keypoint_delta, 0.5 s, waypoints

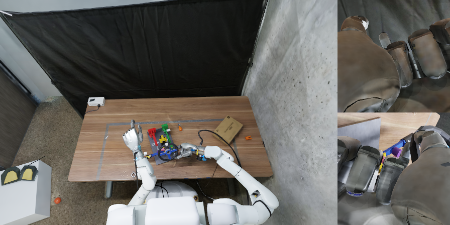R 20 1204 466, -75 43 -51, 26 -52 -82, 9, tips -37 -154 228, -36 -170 229, -13 -144 130, 6 -146 130, 25 -150 123. L -213 1006 599, -6 41 91, -67 -69 27, 26, tips -36 145 235, -35 177 234, -12 143 138, 9 144 134, 28 149 125. Camera 1391, -1 83 56, 100 2 0

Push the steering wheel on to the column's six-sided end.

R499504505501495495495505509t500500500 L500500500497496500503503498t500501500i500499500r500500500l500500500
